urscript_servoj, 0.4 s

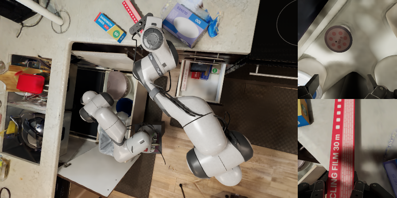R joints 16 5 12 -100 1 129 -6, 612 93 970, 35 22 -91, 54 -84 0, 44. L joints 33 70 26 -101 -34 149 41, 199 727 332, -27 -8 -96, 57 -81 -10, 88. Camera 302 -92 1775, -1 24 -97, -2 -97 -24
servoj([0.2874, 0.0918, 0.2045, -1.7413, 0.0231, 2.2509, -0.1048]) # right
rq_move(129) # right
servoj([0.5721, 1.2206, 0.4616, -1.7679, -0.5847, 2.6040, 0.7220]) # left
rq_move(2) # left

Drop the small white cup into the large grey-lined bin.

servoj([0.2893, 0.1024, 0.2034, -1.7437, 0.0077, 2.2771, -0.0959]) # right
rq_move(242) # right
servoj([0.6162, 1.2997, 0.4516, -1.6623, -0.5893, 2.5620, 0.6776]) # left
rq_move(0) # left
